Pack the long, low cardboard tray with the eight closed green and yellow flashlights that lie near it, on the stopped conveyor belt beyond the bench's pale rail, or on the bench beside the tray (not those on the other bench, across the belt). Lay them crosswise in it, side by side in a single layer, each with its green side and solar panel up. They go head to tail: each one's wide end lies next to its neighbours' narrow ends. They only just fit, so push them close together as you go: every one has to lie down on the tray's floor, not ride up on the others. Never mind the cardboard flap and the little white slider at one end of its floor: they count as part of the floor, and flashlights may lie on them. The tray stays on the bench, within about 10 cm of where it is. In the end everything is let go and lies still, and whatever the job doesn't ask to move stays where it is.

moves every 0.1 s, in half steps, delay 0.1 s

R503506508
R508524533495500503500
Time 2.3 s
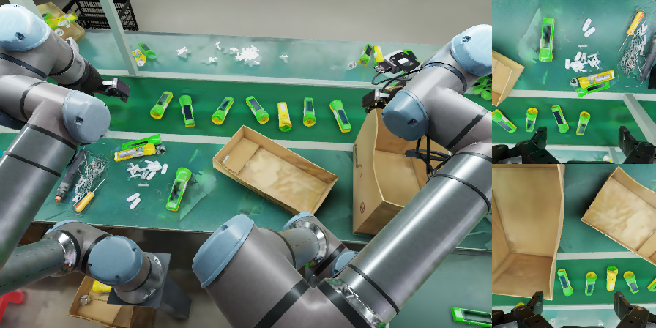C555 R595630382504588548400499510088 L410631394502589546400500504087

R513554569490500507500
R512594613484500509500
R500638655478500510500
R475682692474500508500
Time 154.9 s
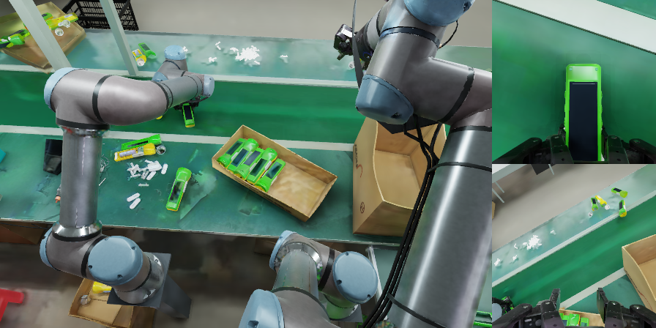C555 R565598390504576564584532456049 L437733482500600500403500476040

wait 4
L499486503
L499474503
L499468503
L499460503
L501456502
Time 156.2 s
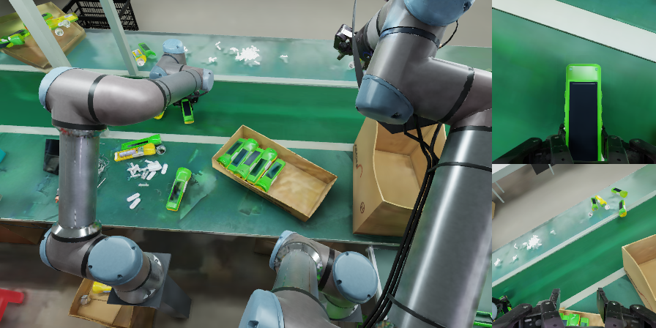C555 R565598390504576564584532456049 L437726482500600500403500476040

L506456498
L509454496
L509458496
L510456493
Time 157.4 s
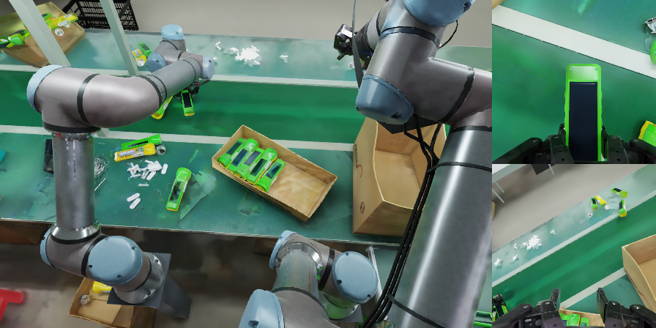C555 R565598390504576564584532456049 L440711479500600500403500476040

L510456493
L512456492
L512458492
L509468496
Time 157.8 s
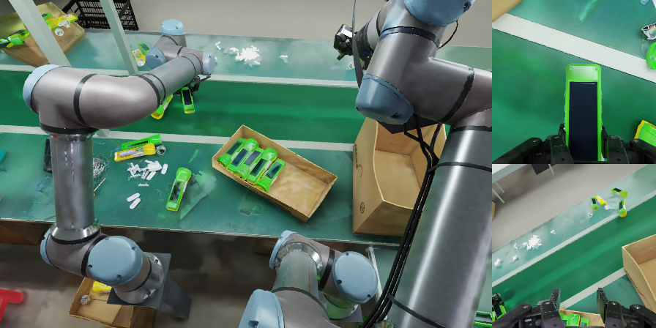C555 R565598390504576564584532456049 L441706478500600500403500476040

L506478498
L504488499
L503494501
L501496502
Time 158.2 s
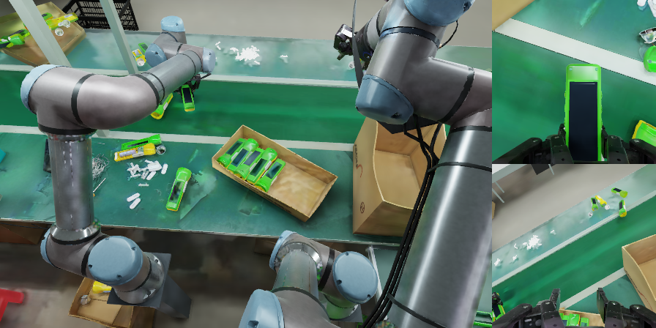C555 R565598390504576564584532456049 L442703478500600500403500476040

hold
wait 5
L515502494498502501490
L558500479499510503490
L625500452498520504490
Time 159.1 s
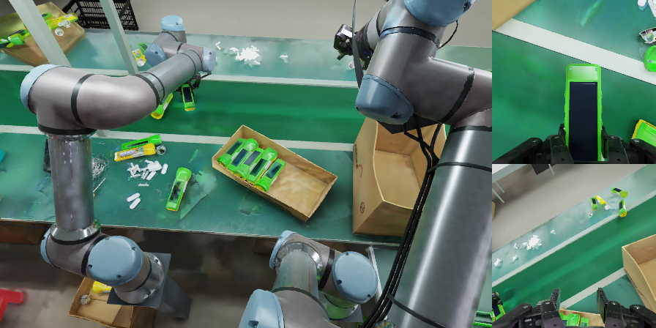C555 R565598390504576564584532456049 L442703478500600500403500476040

L698498417498534508490
L766500372496546512490
L723500387497538509490
L758500349496546512490
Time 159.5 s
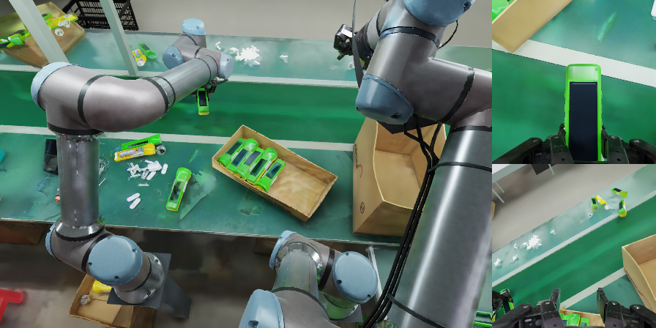C555 R565598390504576564584532456049 L463702470497600500401497488040

L687500380498534508490
L724500335499544513490
L668500370500534510490
L706500319501546512490
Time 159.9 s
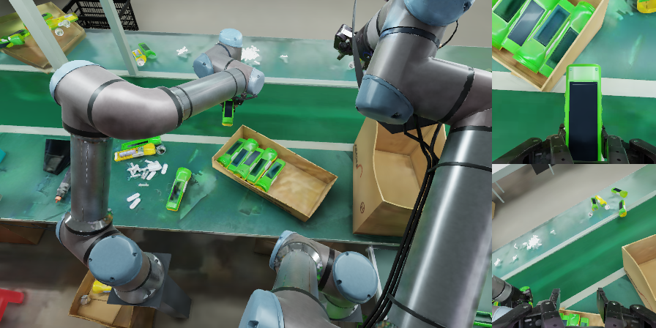C555 R565598390504576564584532456049 L490702454493600500400493504040

L654500357501536509490
L684500305502546511490
L637502347501536509490
L658502299504544512490
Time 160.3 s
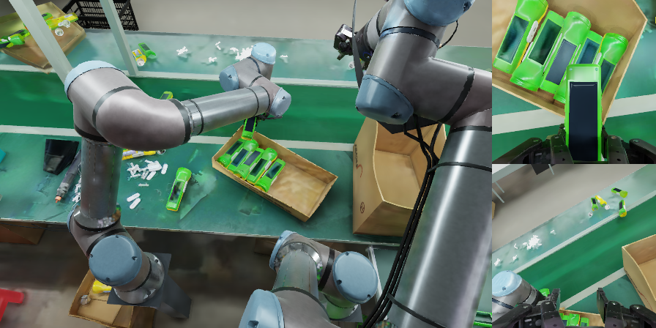C555 R565598390504576564584532456049 L512702435489599502403489521040

L664502265505552514490
L629502304505542511490
L625500287505546511490
L607502292507544510490
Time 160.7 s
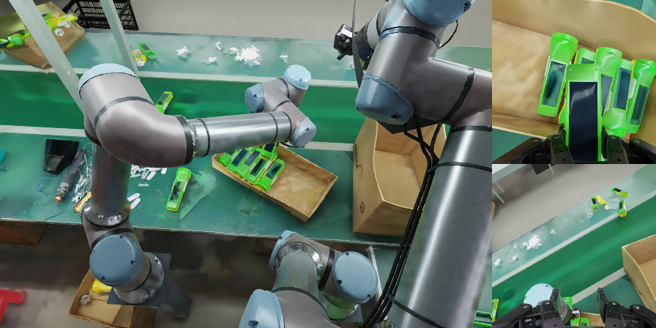C555 R565598390504576564584532456049 L531702410485599506409484539040

L590502304506540508490
L568502339505532507490
L542502388503522505490
L522502434502514503490
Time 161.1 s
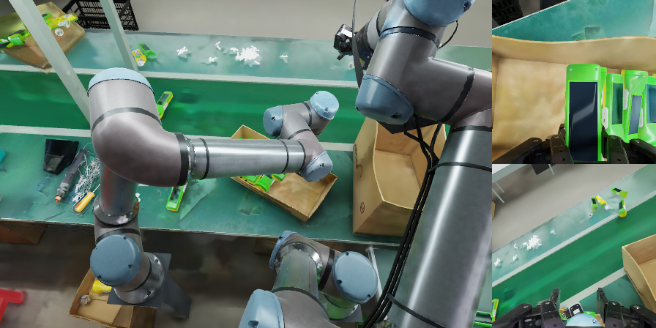C555 R565598390504576564584532456049 L542702388484598510417481553040

L509502464501508502490
L503502483
L500502493
L498502497
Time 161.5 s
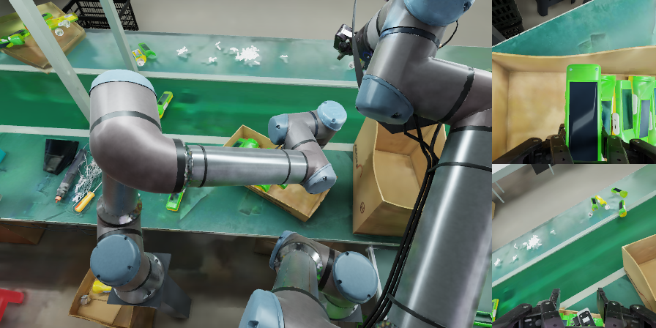C555 R565598390504576564584532456049 L545702382483598512420480556040

hold
hold
hold
hold
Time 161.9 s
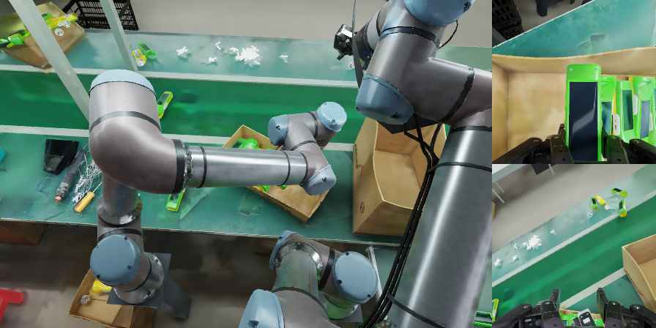C555 R565598390504576564584532456049 L544702381483598512420479556040

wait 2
L499512503
L499524503
L499530503
L497540502
L497544502
L495542503
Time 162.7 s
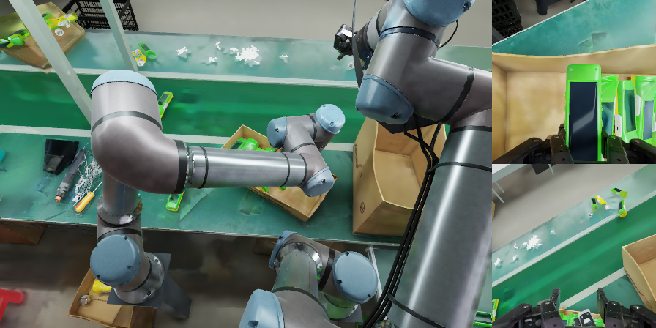C555 R565598390504576564584532456049 L544705382484598512420480556040

L495546503
L495548503
L495544503
L496546505
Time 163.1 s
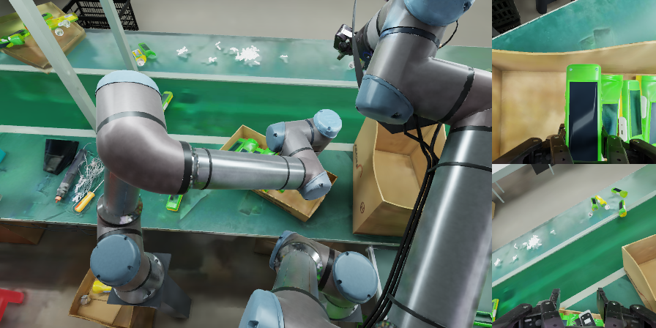C555 R565598390504576564584532456049 L544709382484598512420480556040

L497546507
L497544507
L498544508
L498544508
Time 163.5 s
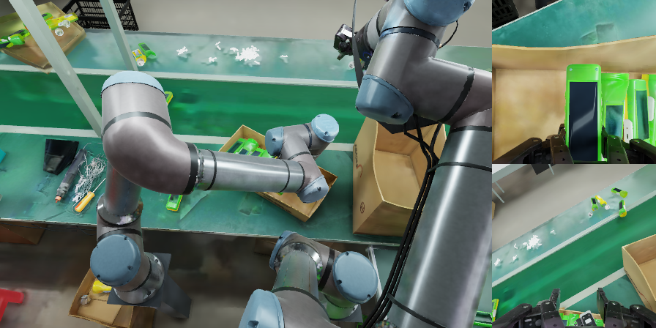C555 R565598390504576564584532456049 L543714383484598512420480556040

L500542510
L500542510
L500538510
L500536510
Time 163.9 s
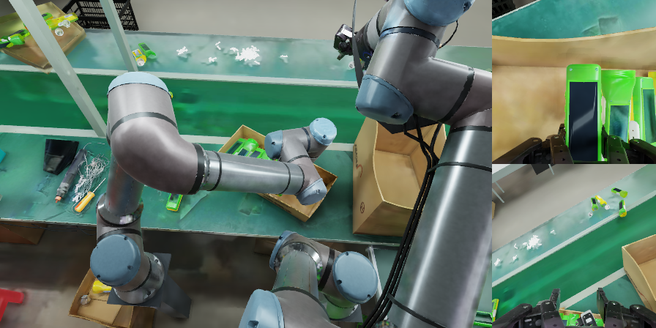C555 R565598390504576564584532456049 L544719384484598512420480556040

L500534510
L498528508
L498526508
L499524506
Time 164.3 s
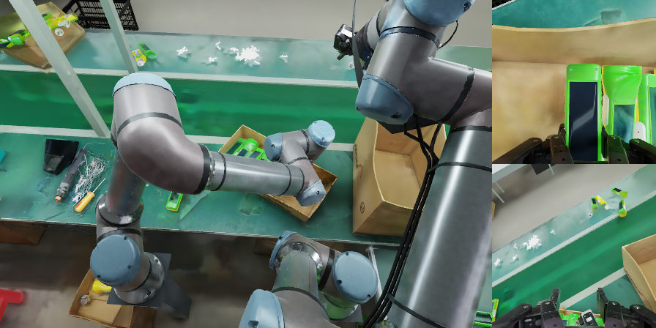C555 R565598390504576564584532456049 L544723385484598512420480556040

L499522506
L499520506
L499520506
L499518506
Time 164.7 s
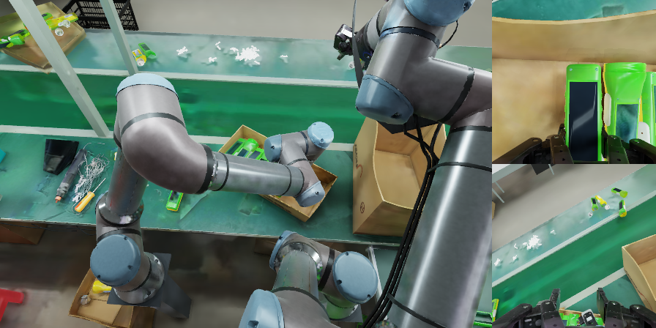C555 R565598390504576564584532456049 L544725386484598512420480556040

L499518506
L498516504
L496514505
L495512503
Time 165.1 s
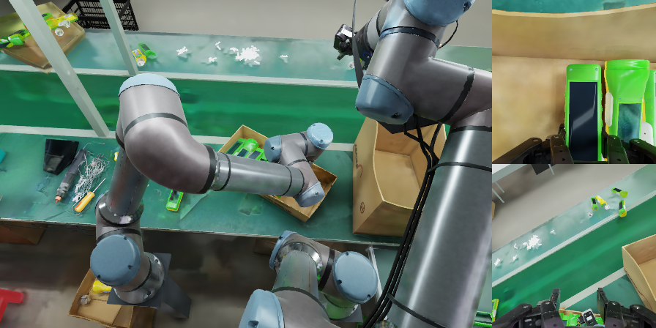C555 R565598390504576564584532456049 L544726386484598512420480556040

L495512503
L495510503
L495510503
L495510503
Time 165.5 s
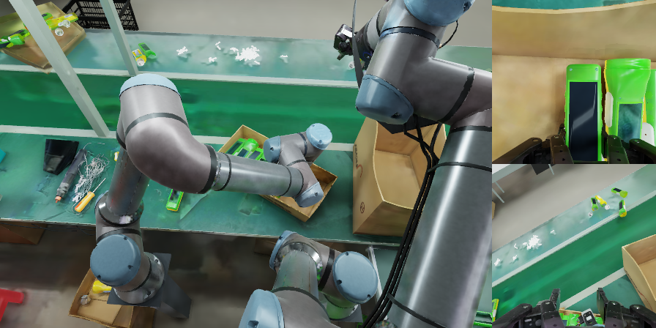C555 R565598390504576564584532456049 L543727387484598512420480556040

L493510505
L493510505
L493510505
L493510505
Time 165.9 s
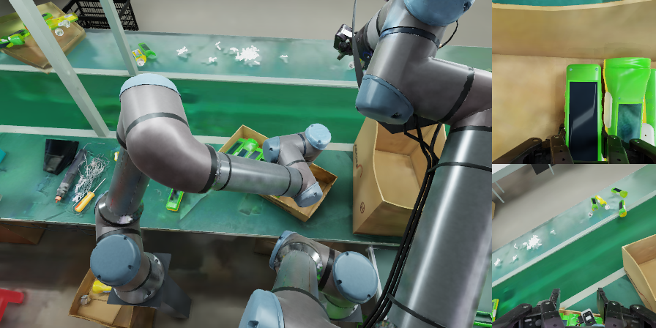C555 R565598390504576564584532456049 L543728387484598512420480556040

L495510503
L495510503
L497508502
L496506501
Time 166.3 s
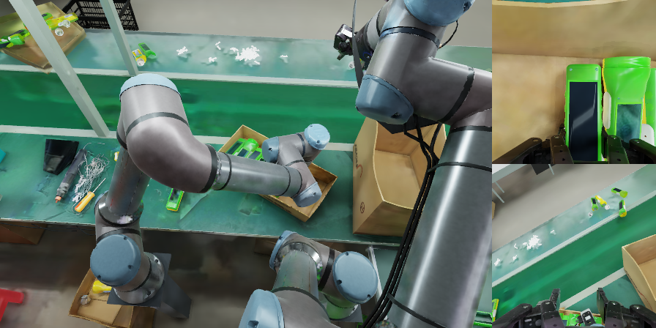C555 R565598390504576564584532456049 L542729387484598512420480556040

L497506499
L497504499
L500504500
hold
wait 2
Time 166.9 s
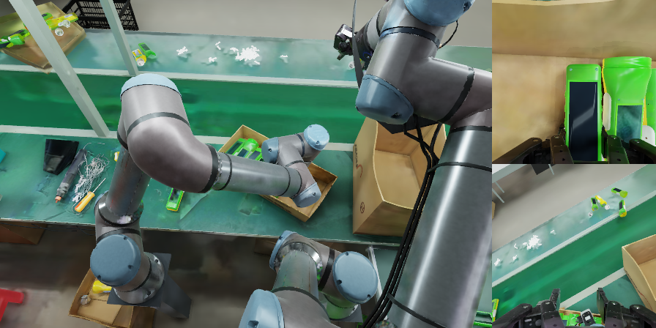C555 R565598390504576564584532456049 L542730387483598512420479556040

L500500500500500500514
L502498499500500500507
L502498499500500500507
L502498499500500500507
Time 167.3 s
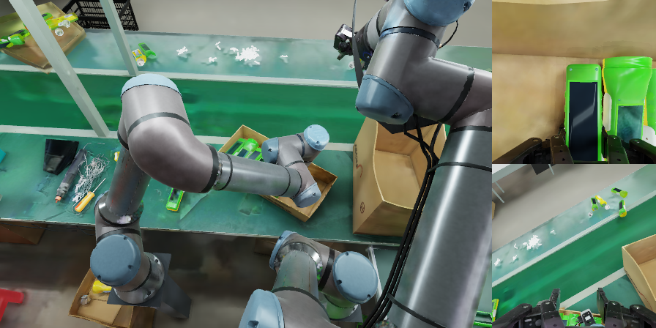C555 R565598390504576564584532456049 L542730387483598512420479556041

L503486498500500500505
L505476497
L507464495
L508454494
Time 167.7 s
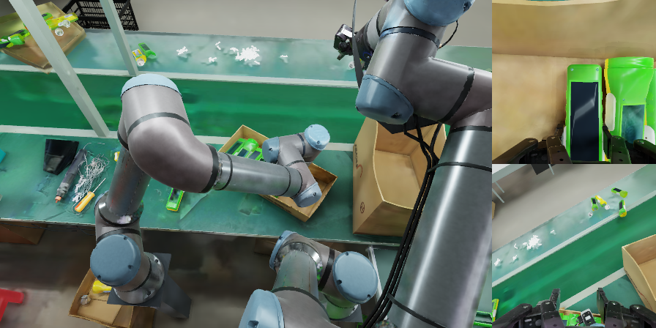C555 R565598390504576564584532456049 L542729387483598512420479556047

L508450494
L508450494
L508448494
L510448493
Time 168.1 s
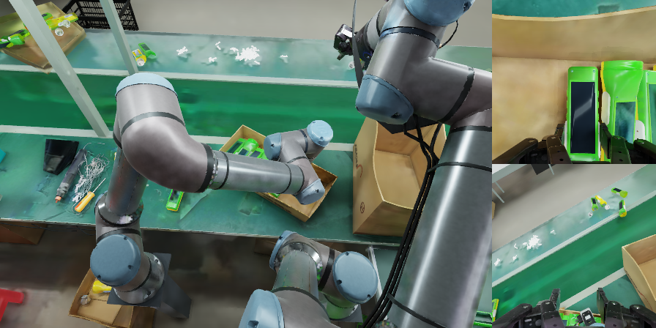C555 R565598390504576564584532456049 L543724387483598512420479556047

L510448493
L510448493
L508448494
L508448494
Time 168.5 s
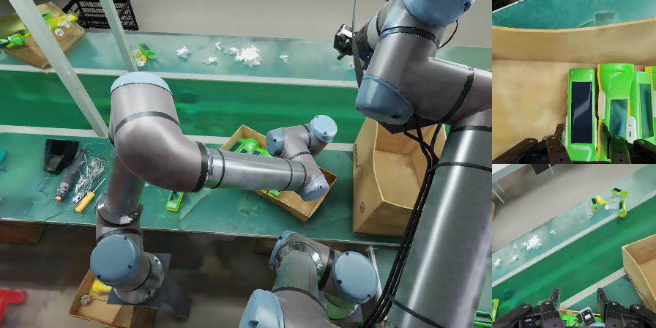C555 R565598390504576564584532456049 L544718386483598512420479556047

L508448494
L507448493
L507448493
L507448493
